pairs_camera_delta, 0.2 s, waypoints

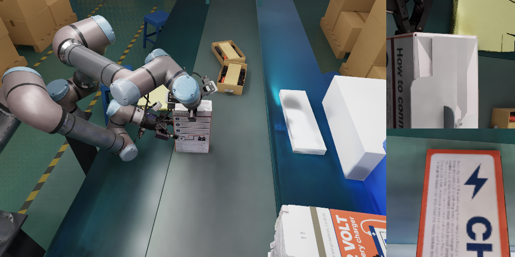R -71 13 1181, 90 33 28, 5 -71 70, 69. L 6 -101 1044, 10 5 99, 3 -100 5, 87. Camera 961, 0 -70 -71

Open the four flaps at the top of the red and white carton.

R: position x=+0 y=+0 z=+0 rotation rx=-0.1 ry=+0.0 rz=+0.0 grip=-41 | L: position x=+0 y=-4 z=+3 rotation rx=-0.1 ry=+0.1 rz=-0.1
